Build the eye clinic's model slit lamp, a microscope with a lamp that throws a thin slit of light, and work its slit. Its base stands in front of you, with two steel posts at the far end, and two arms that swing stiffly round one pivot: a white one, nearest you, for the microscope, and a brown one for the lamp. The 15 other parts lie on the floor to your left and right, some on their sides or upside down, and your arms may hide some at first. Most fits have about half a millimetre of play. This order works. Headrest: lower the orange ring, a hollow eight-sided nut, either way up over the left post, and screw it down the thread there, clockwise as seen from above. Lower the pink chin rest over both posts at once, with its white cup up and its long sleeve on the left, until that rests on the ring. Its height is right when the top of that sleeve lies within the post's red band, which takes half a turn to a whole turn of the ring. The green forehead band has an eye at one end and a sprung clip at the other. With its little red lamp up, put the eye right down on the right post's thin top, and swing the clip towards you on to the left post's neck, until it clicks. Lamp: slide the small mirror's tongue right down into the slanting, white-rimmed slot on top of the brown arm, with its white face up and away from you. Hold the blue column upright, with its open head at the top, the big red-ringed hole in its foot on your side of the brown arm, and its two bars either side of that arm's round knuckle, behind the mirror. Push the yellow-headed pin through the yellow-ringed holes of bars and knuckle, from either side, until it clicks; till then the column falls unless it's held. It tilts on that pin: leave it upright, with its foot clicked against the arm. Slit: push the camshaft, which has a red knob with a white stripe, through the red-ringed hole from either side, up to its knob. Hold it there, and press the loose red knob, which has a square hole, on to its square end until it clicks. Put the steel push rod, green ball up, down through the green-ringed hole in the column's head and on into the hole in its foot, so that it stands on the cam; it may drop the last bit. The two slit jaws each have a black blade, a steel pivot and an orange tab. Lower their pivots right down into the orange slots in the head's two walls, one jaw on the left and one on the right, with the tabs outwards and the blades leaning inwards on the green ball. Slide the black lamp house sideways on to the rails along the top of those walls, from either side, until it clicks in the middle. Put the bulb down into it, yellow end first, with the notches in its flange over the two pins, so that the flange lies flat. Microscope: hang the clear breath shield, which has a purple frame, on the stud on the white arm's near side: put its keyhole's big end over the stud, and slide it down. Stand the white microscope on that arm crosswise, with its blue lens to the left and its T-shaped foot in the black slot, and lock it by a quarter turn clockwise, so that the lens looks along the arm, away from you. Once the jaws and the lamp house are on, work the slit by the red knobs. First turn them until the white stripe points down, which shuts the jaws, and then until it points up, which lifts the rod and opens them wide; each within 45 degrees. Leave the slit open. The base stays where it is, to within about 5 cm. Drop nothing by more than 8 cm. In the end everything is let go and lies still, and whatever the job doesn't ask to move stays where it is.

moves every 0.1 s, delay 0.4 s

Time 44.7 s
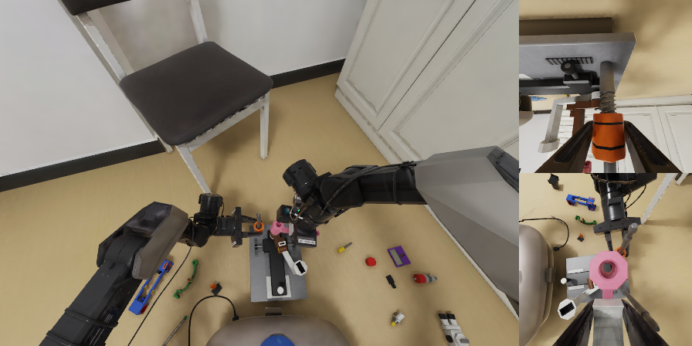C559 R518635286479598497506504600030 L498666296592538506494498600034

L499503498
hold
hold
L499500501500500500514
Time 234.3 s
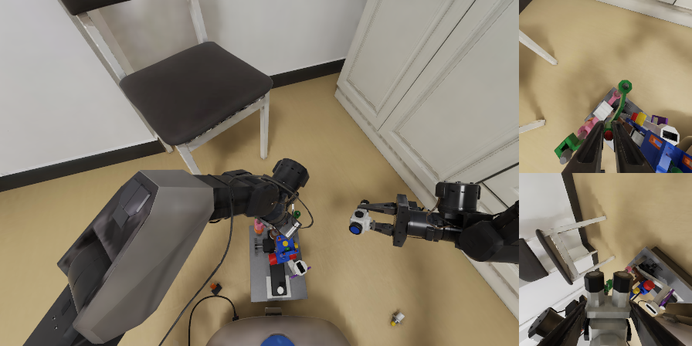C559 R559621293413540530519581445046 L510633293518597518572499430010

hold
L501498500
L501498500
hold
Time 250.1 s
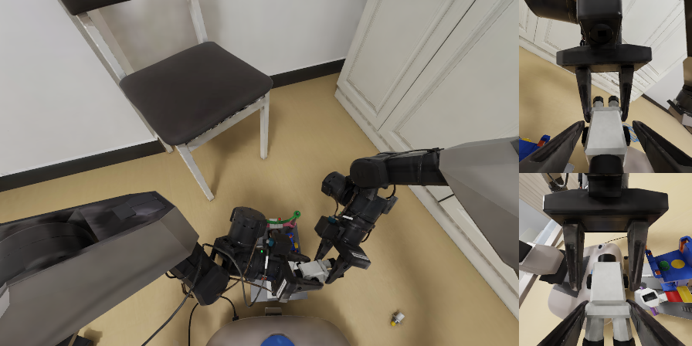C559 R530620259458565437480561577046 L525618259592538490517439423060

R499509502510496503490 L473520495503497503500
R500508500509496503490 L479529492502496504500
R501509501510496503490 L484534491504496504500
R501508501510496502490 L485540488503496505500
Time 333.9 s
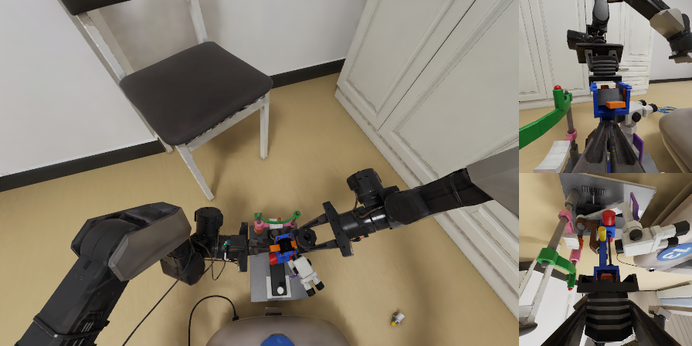C559 R522622277415550482520499402042 L507639275598519502502499400002

hold
hold
hold
R498500500
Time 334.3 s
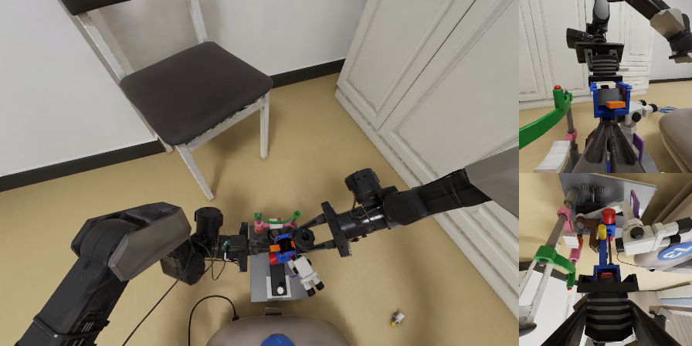C559 R521621277415550482520499402042 L507639275598519502502499400002

R497500500
R497500500
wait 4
R498500499 L499501500500500499500
R496501498 L499501501501500498500
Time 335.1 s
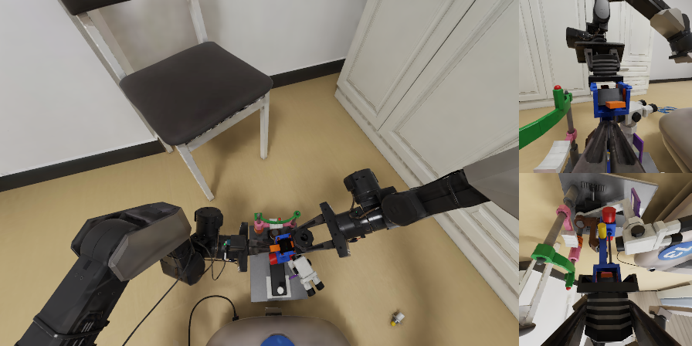C559 R520621277415550482521500402042 L507639275598519502502499400002

R495501498 L500502501501501497500
R495501497 L501502501
R494500498 L500502501
R493500497
R492500497
R492500497
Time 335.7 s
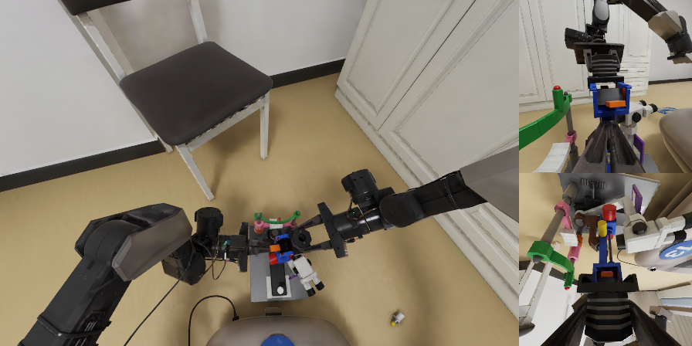C559 R518622277415550482520500402042 L508639275599516501501500400002

R492501497
R492501497
R492501497
R493500497
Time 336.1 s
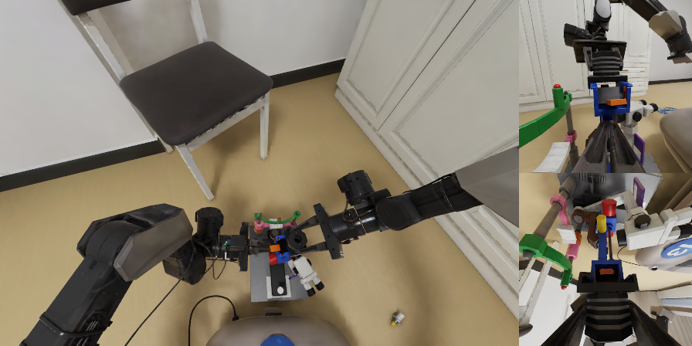C559 R516622276415550482520500402042 L508640275599516501501500400002

R493500499
R494500500501499501490
R494500498
R495500498
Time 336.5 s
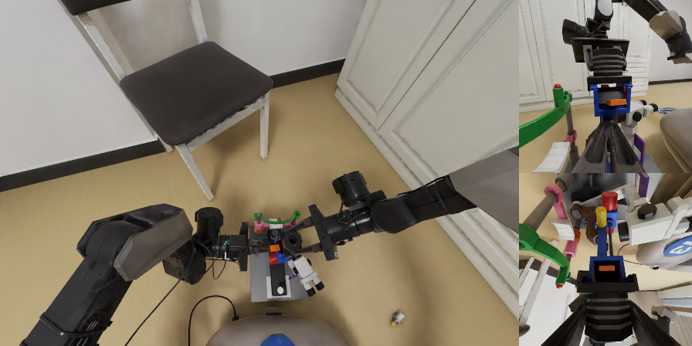C559 R513622275415550482520500402042 L508640276599516501501500400002

R496500499
hold
hold
hold
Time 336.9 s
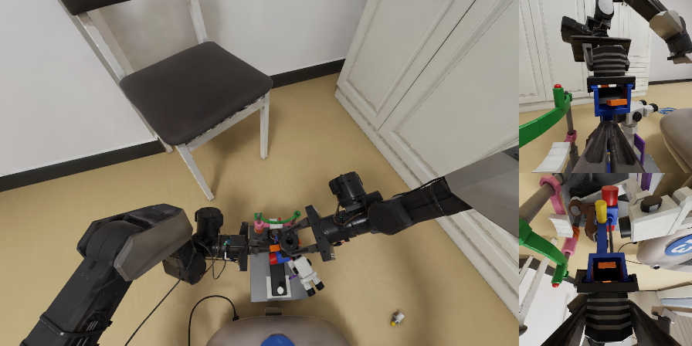C559 R511622275415550482521500402042 L508640276599516501501500400002

hold
R501499500 L494497501
R501499500501500499490 L488495502501500500500
R501499500501500499514 L490496502
R501499500500500499514 L496497502
R501499500500500500510 L500497501
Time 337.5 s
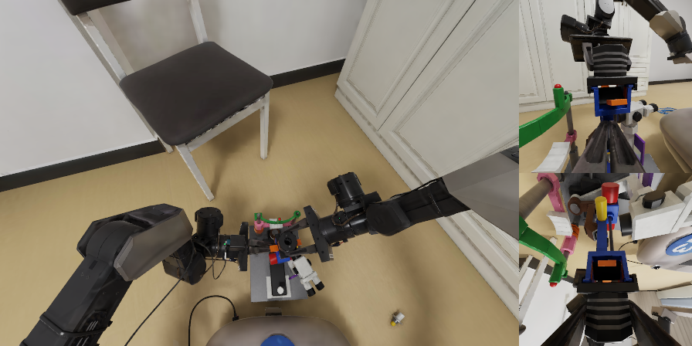C559 R510622275415549482521500402042 L507640276599516501501500400002

L501498500
L501498500
L501498500
L501498500
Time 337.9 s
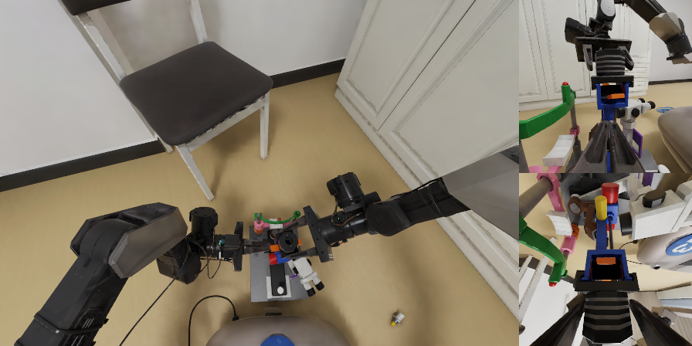C559 R510622275415550482521500402054 L504640276599516502502499400002

R513494505 L492497500500500500540
R524488508 L483496500499500500540
R533486513497501499500 L479496501500499500540
R538488516495502499500 L478496503500499500535
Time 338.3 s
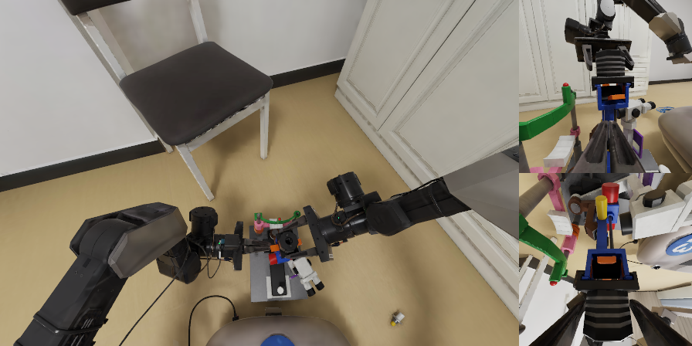C559 R510621275415550482521501402054 L504639276599516502502500400002

R528493514497502499500 L486498501500500500522
R521506513492502499500 L486498502500499500509
R518516510485502500500 L482498500
R517524510481503501500 L486500501
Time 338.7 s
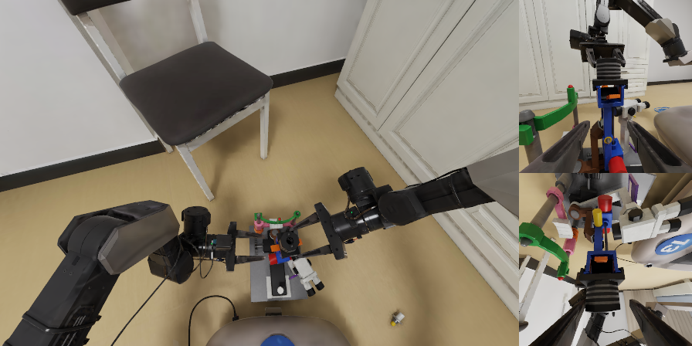C559 R518617275415549478523497403054 L499638275599515501501500400054

R518529508480503500500 L494500503
R515529507481503500495
R513529505482504500495
R511530503482506501500
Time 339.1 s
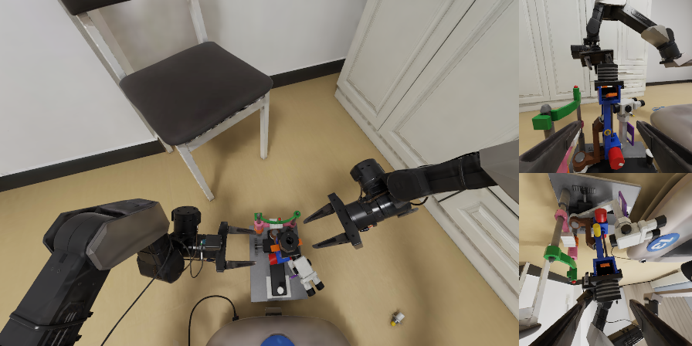C559 R526617280415545473522484404054 L493637275599515501501500400069

R510531502482507501500
R508534500482507500500
R507535499482507500500
R503539497483508501500
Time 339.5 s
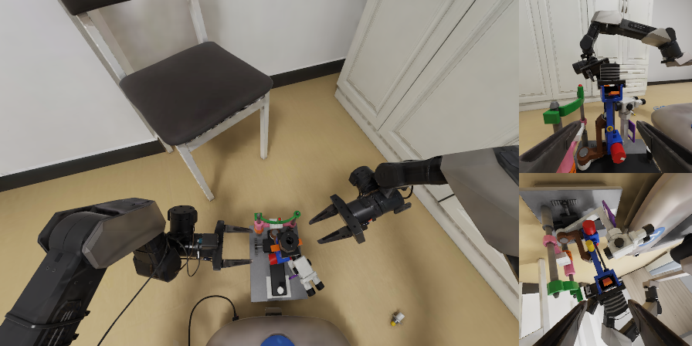C559 R530625282413536467518461410050 L492637276599515502502500400070

R501543496484508501500
R496544491485507501500
R492544488485507501500
R493533489490504501500
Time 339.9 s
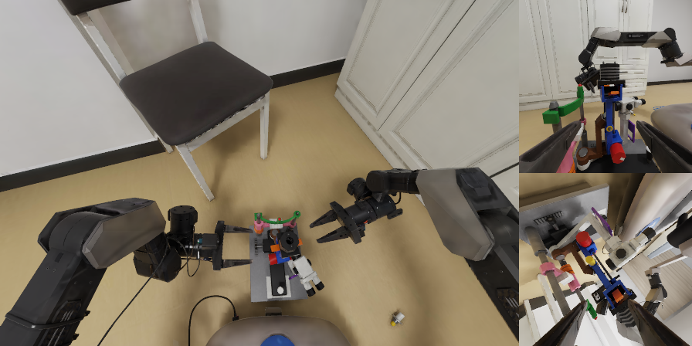C559 R532634284409527468511442420050 L492637276599515502502500400070

R494529488491503501500
R494527490490504501500
R495526490492504502500
R495521490494502502500
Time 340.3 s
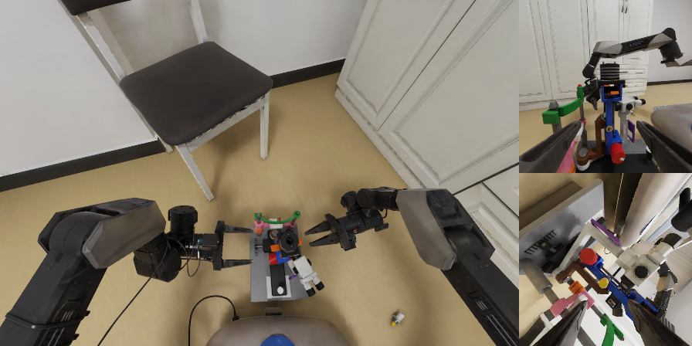C559 R531649282406520473504427432050 L492637276599515502502500400070

R495518490495501501500
R494514492496501500500
R494512493496501500500
R495508493497500501500
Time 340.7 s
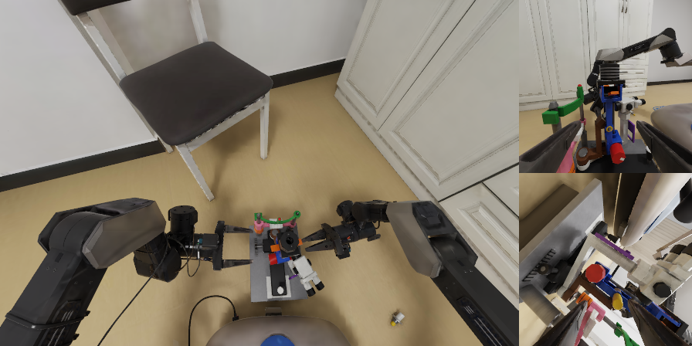C559 R530657280404516477501420441050 L492637276599515502502500400070

R495507495498500501500
R496509495497501500500
R495509494
R496506495498500501500
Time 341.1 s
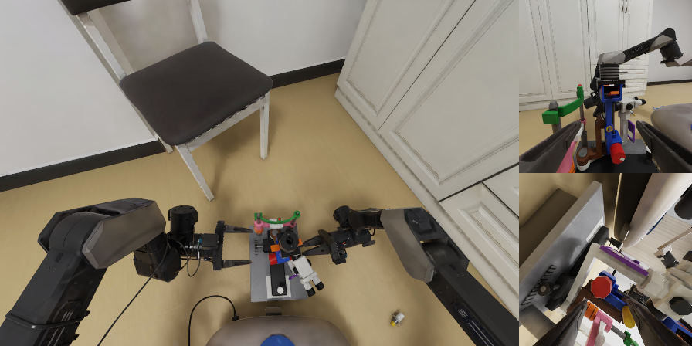C559 R528662278404515477500416445050 L492637276599515502502500400070

R497502497
R498502498
R499502497
R499501498
